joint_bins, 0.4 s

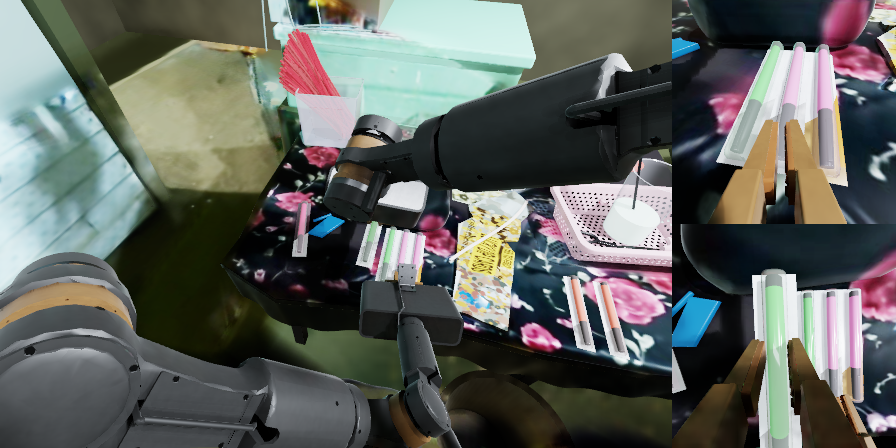R joints 51 113 116 53 122 -44 -97, 730 -80 95, 38 -11 -92, -28 -96 0, 12. L joints -51 131 54 -69 -57 60 -133, 644 -124 30, 85 -9 -52, -10 -99 0, 3. Base. Head 0 52. Camera 341 -4 545, 64 0 -76, 0 -100 0

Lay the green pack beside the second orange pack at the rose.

135 126 134 129 130 123 124 19 119 127 119 118 127 132 127 11 128 128 128 128 128
